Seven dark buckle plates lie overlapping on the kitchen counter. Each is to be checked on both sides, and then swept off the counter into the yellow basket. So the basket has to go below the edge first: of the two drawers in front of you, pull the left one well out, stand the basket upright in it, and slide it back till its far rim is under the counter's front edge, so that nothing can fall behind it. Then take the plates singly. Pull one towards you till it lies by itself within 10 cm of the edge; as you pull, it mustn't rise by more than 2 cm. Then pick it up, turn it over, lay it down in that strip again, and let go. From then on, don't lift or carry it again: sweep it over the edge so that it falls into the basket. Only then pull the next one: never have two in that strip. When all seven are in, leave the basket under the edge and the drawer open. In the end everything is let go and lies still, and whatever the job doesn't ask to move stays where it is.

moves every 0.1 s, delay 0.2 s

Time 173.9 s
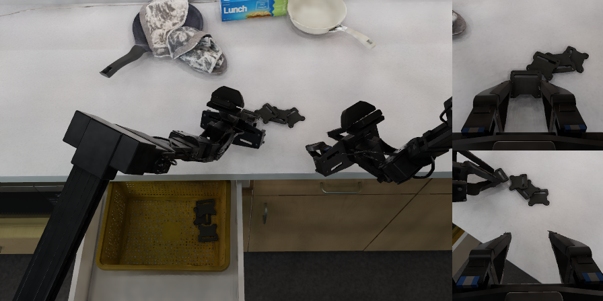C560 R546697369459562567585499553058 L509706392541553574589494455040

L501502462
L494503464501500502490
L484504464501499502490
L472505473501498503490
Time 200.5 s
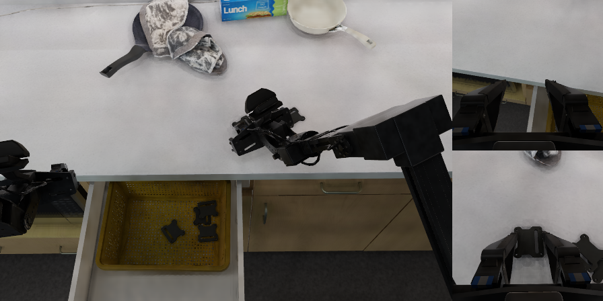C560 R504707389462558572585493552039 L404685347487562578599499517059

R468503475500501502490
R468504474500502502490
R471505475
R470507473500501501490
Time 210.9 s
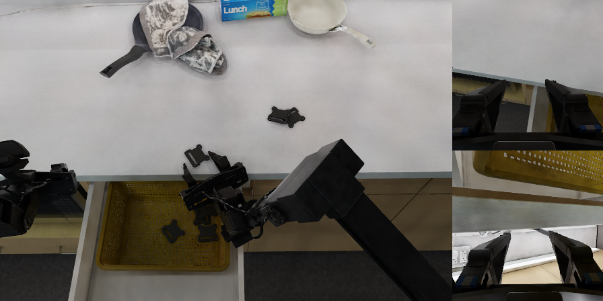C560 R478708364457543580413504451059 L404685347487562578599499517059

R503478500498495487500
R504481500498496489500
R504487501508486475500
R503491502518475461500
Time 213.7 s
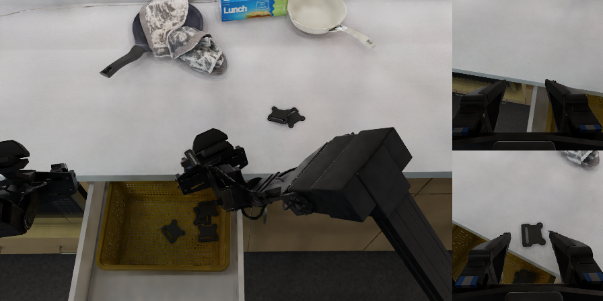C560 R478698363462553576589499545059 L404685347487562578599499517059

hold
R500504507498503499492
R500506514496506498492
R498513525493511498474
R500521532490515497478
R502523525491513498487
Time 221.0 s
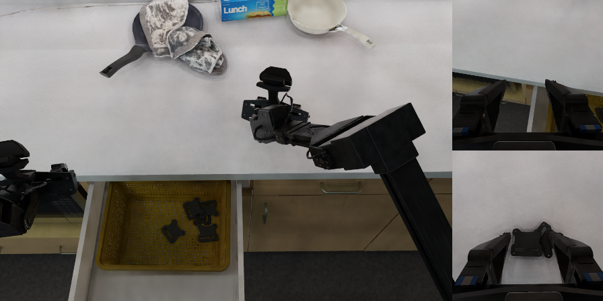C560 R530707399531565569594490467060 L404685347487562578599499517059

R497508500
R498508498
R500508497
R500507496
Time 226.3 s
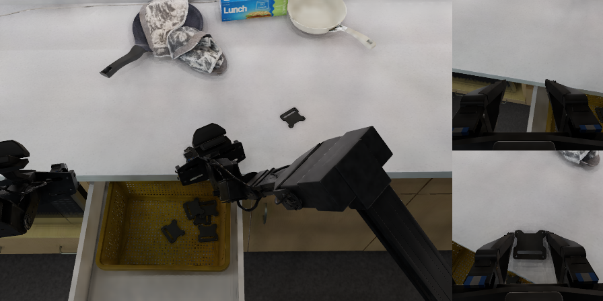C560 R477704371463552577590499544049 L404685347487562578599499517059

R503521493498500499514
R503521494498500499513
R503520494498500499510
R504519492
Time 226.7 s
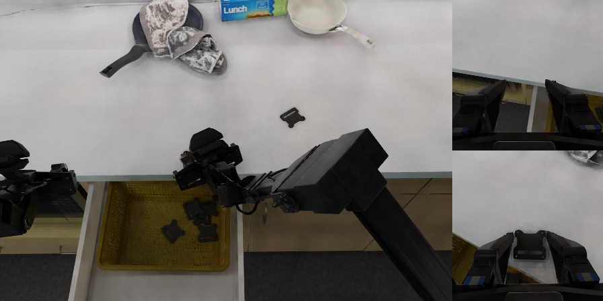C560 R475706369461552576589499546054 L404685347487562578599499517059

R505518491
R505517491
R506517492
R505517492
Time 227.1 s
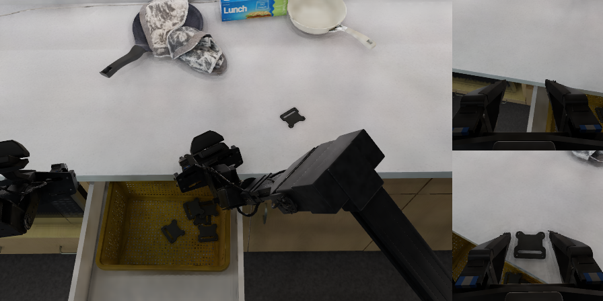C560 R476707369461551576589499546060 L404685347487562578599499517059

R505517491
R506517492
R505516492
R503513494
R501507496
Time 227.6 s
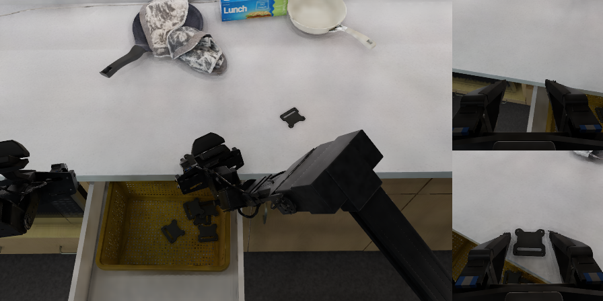C560 R476709368461552576589499546060 L404685347487562578599499517059

R501506496
R502506497
R501506497
R501506497
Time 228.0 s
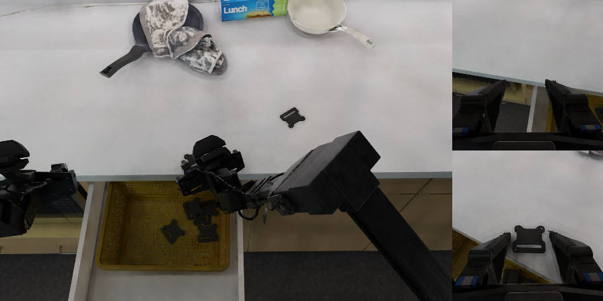C560 R477710368461552576589499546060 L404685347487562578599499517059

R501505497
R501505497
R501506497
R501506497
R501505497
R501505497
R501505497
R501505497
R499499499
R498494501
R497497501
R498501502
R498501502
R498503502
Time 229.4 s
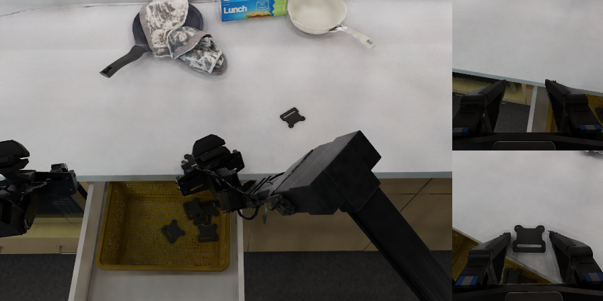C560 R477710368462553576589499545060 L404685347487562578599499517059

R499506501
R500506500
R501506499
R501506499
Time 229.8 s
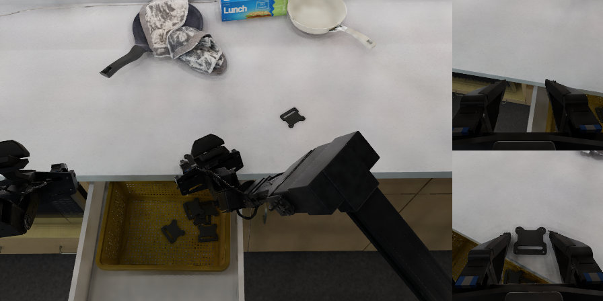C560 R476710368462552576589500545060 L404685347487562578599499517059

R501506498
R502506498
R502506498
R501505499
R502506498
R502506498
R502506498
R502506498
R502506498
R502506498
R502506498
R502506498
R502506498
R502506498
R502506498499500499472
R502506498499500499472
R503506499499500499482
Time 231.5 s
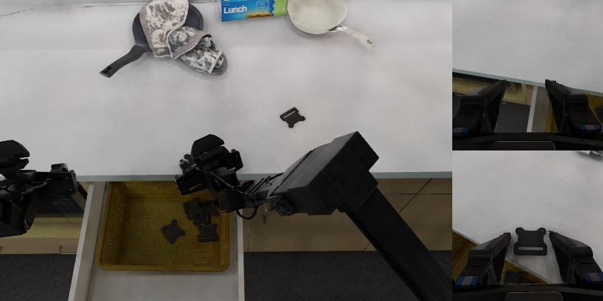C560 R476710368461552576589500545055 L404685347487562578599499517059

R503506499499500499489
R503506499499500499489
R503506499499500499489
R503499499
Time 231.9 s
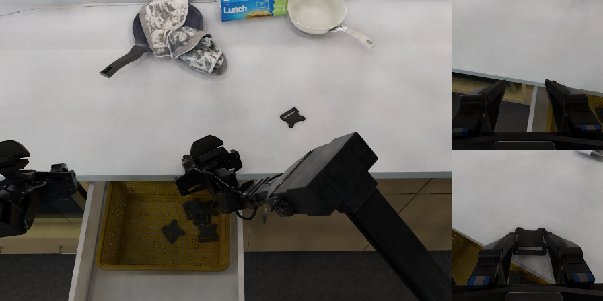C560 R475710368461551576589499546044 L404685347487562578599499517059

R503493499
R503478500
R501463502
R499458505
R496454509502501502490
R496465509503501502490
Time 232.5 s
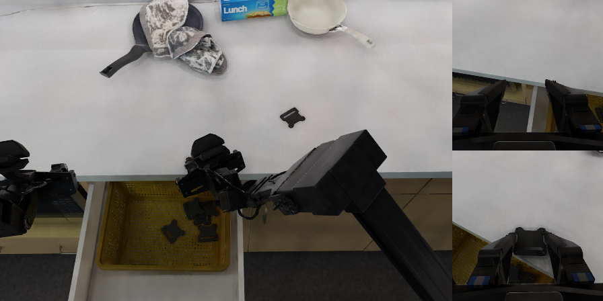C560 R477707366462556574589498546044 L404685347487562578599499517059

R496474508503501502490
R496479507503500502490
R496480507503500503490
R496480507503500503490
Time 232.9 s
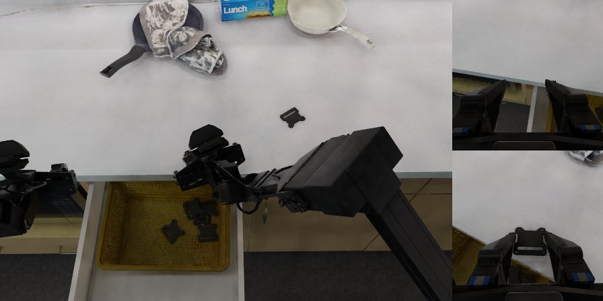C560 R477702366463556574589498546044 L404685347487562578599499517059

R496480508503500503490
R497485507502501502490
R499491504
R500495503
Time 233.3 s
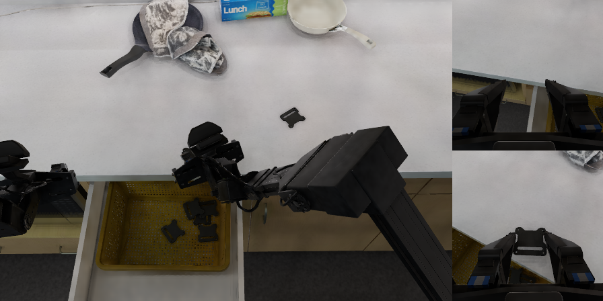C560 R476699367462554575589498546044 L404685347487562578599499517059

R499497502
hold
hold
R500499501491513518490
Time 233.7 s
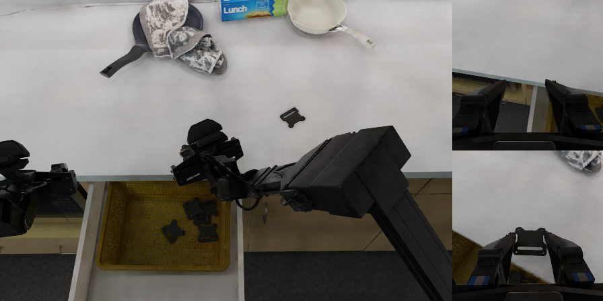C560 R476697368462554575589499546044 L404685347487562578599499517059

R499499501482525536490
R500499501477532547490
R502500502476534548490
R503502500476534547490
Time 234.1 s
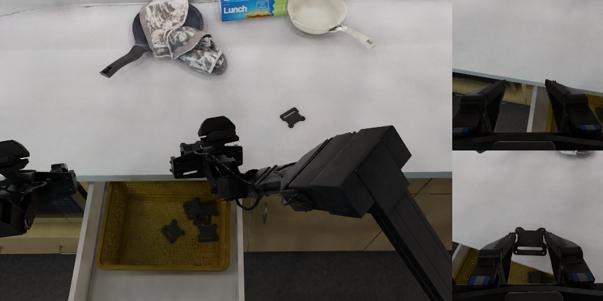C560 R475697368462554575592531525044 L404685347487562578599499517059

R502502499476533547490
R502503499475533547490
R503504499475533547490
R504506499475533546490
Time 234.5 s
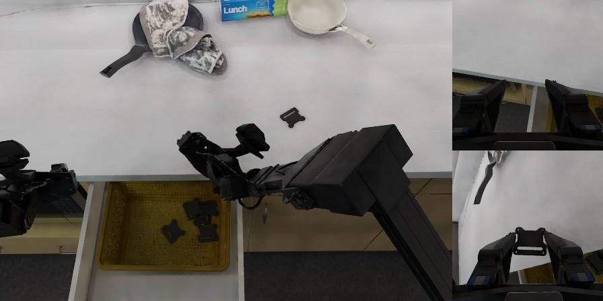C560 R475696369461553575554579471044 L404685347487562578599499517059

R504507497475532546490
R504508497475533546490
R504510496475532546490
R503511495474532546490
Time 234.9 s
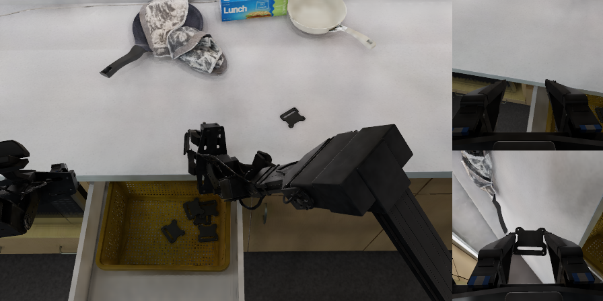C560 R475694369460553575481575437044 L404685347487562578599499517059

R503512495474532546490
R502521493484521533490
R501529492494511520490
R500536492500506514490
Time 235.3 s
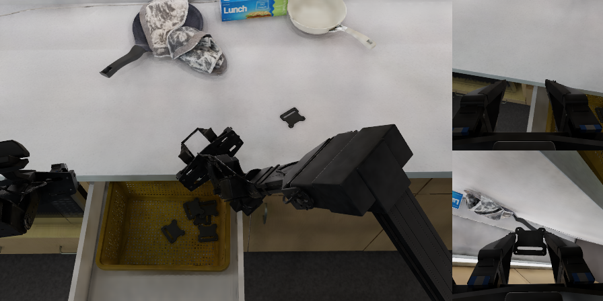C560 R476694370460551576423525442044 L404685347487562578599499517059

R499536493501506515490
R499535492501505512490
R499533493501503509490
R499528493501501505490
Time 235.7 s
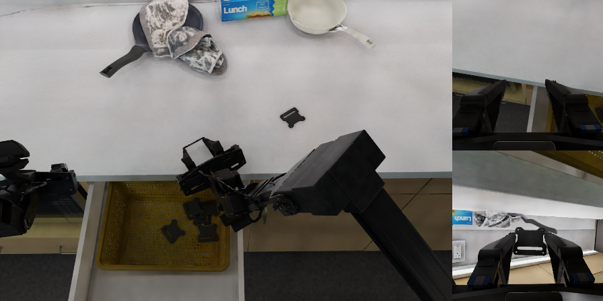C560 R477701370458543580413505451044 L404685347487562578599499517059

R500525493
R500519494499499499518
R500515494499499499518
R501514493498499498513
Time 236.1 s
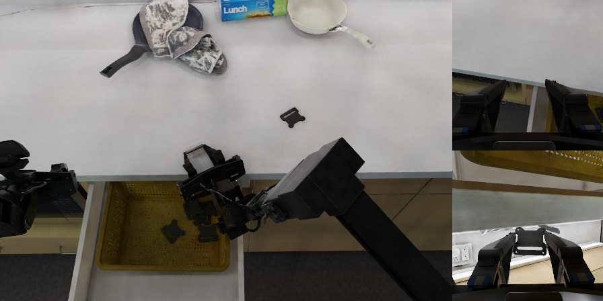C560 R477707369457538582411500453045 L404685347487562578599499517059

R501513493
R501512494
R501513493
R500511494
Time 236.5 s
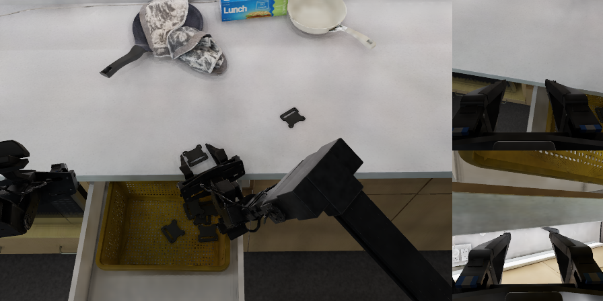C560 R477708369457538582412500453059 L404685347487562578599499517059

R502498492
R505488489
R506480489499498495500
R503473493499496491500
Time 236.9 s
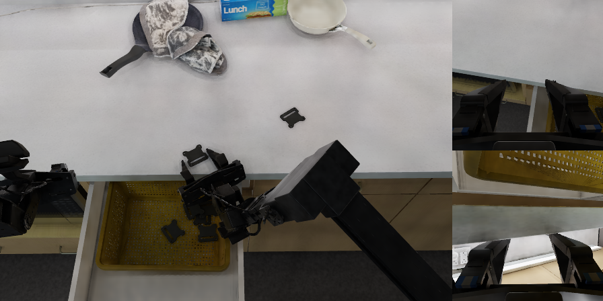C560 R477710367457541581412501452059 L404685347487562578599499517059

R501472497499495488500
R501474498498494486500
R502477499498495487500
R502479500498496488500
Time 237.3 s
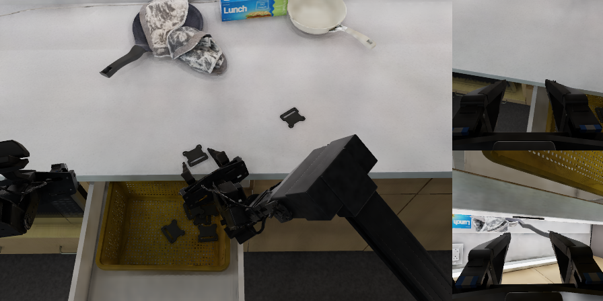C560 R478705364458546578415508449059 L404685347487562578599499517059

R503486501508485475500
R502489501518474461500
R503493502524468454500
R503492503525467453500
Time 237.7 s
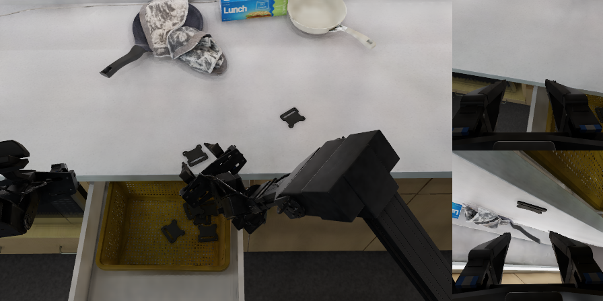C560 R478700363460554574430534437059 L404685347487562578599499517059

R504492505525467453500
R504492505525467452500
R504492505526467453500
R503491505526467453500
